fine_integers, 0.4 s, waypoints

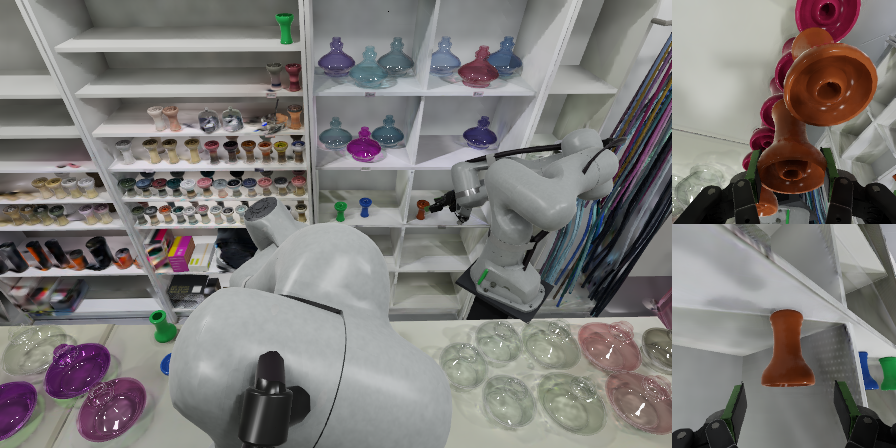R 434 -811 91, 75 2 -66, -3 100 0, 80. L 241 81 385, -9 -27 -96, 92 -38 2, 55. Camera -206 473 1136, 53 -55 -65, -72 -69 0
43403,-81133,9065,-389,22926,137,7992,24077,8051,38536,24514,16282,-3454,5502

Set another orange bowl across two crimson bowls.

46513,-81186,7665,-309,22925,129,8018,24508,8468,37136,24533,16344,-3436,1518
